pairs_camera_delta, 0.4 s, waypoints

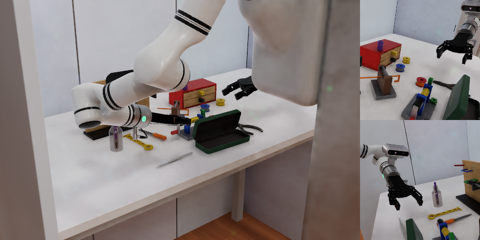R 159 -81 1395, -83 48 -29, -44 -22 87, 66. L -11 4 1241, 56 9 82, 82 2 -57, 66. Camera 578, 0 -92 -39

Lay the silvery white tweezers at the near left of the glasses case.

L: position x=+4 y=+2 z=-3 rotation rx=-0.8 ry=+0.1 rz=-1.9
